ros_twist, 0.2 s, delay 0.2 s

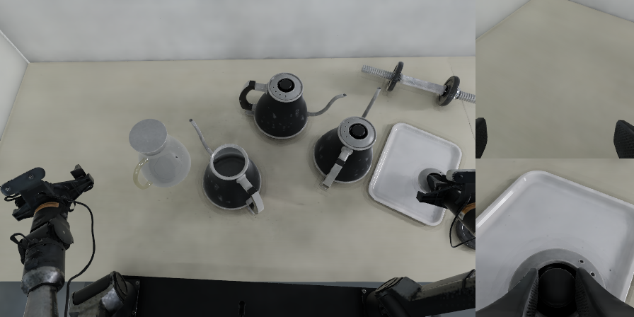R 300 -480 66, 77 4 -63, 5 -100 0, 29. L 238 441 180, 71 42 -57, 51 -86 0, 98. Camera 4 -2 869, 40 4 -92, 3 -100 -3

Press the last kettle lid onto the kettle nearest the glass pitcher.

right_twist: {linear: {x: 0.021, y: 0.141, z: 0.185}, angular: {x: -0.01, y: -0.25, z: -0.05}}
right_gripper: {position: 0.014}
left_twist: {linear: {x: 0.000, y: 0.000, z: 0.000}, angular: {x: 0.00, y: 0.00, z: 0.00}}
left_gripper: {position: 0.099}
